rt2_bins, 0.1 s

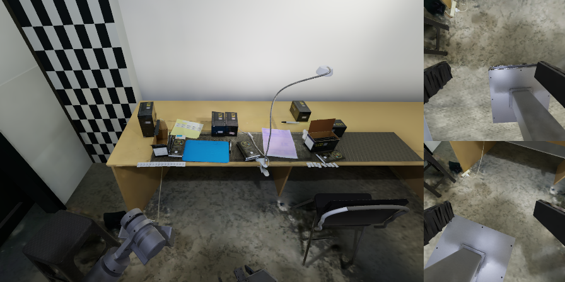R 275 -86 144, 58 22 -79, 37 -93 0, 96. L 379 202 146, 18 -1 -98, -7 -100 0, 96. Base. Camera 59 0 953, 75 -1 -66, 0 -100 1

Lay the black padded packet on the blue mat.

0 128 128 128 128 128 128 0 128 128 128 128 128 128 0 132 128 128
